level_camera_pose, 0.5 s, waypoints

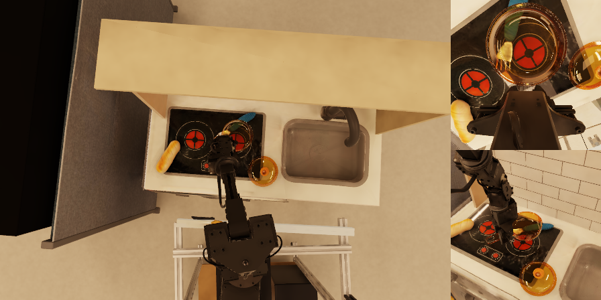R -8 857 58, 0 100 1, 83 1 -56, 21. Camera 914, -1 100 8, 100 1 0
R498714264500600501583501444021

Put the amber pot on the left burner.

R485716264499600500598501478010
